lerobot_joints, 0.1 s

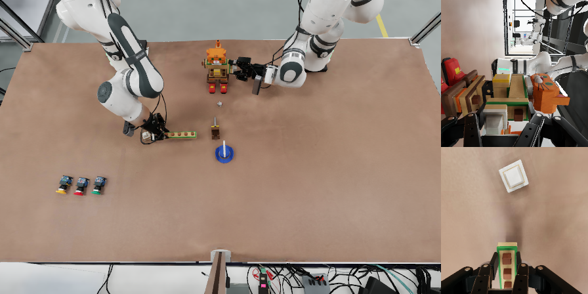R joints 41 17 -12 -136 51 156 74, 451 -252 60, 2 30 -95, -100 -2 -3, 31. L joints -35 24 -11 -156 -119 96 91, 133 54 142, -25 -97 0, 1 -1 100, 63. Camera 826 28 928, -33 -2 -94, 0 100 -2
{"right_j1.pos": 41.5, "right_j2.pos": 17.2, "right_j3.pos": -11.6, "right_j4.pos": -135.9, "right_j5.pos": 51.0, "right_j6.pos": 155.7, "right_j7.pos": 73.6, "right_grip.pos": 35, "left_j1.pos": -34.7, "left_j2.pos": 23.6, "left_j3.pos": -11.1, "left_j4.pos": -155.7, "left_j5.pos": -119.0, "left_j6.pos": 95.6, "left_j7.pos": 90.9, "left_grip.pos": 71}

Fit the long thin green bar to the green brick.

{"right_j1.pos": 43.1, "right_j2.pos": 14.0, "right_j3.pos": -13.3, "right_j4.pos": -138.8, "right_j5.pos": 47.9, "right_j6.pos": 154.3, "right_j7.pos": 76.8, "right_grip.pos": 0, "left_j1.pos": -34.7, "left_j2.pos": 23.6, "left_j3.pos": -11.1, "left_j4.pos": -155.7, "left_j5.pos": -119.0, "left_j6.pos": 95.6, "left_j7.pos": 90.9, "left_grip.pos": 26}
